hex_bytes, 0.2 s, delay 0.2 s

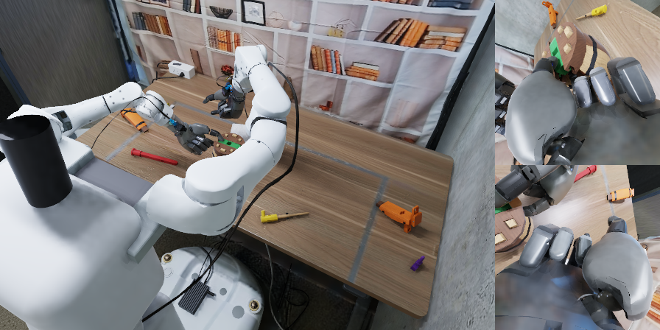R -143 753 996, -91 41 1, -41 -91 -9, 48, tips -66 -135 233, -63 -195 232, -28 -136 138, -7 -141 132, 7 -152 120. L -89 809 860, 90 1 -44, -2 100 -1, 20, tips -62 152 219, -63 183 220, -32 148 126, -15 158 120, 5 162 111. Camera 965, 0 73 68, 100 0 0

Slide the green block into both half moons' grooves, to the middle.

8008008008008008007968008008008008008008008008008008008008008008007FF7FB8027F87F78179E47E77D380D7EC82B80A800800800800800800800800800
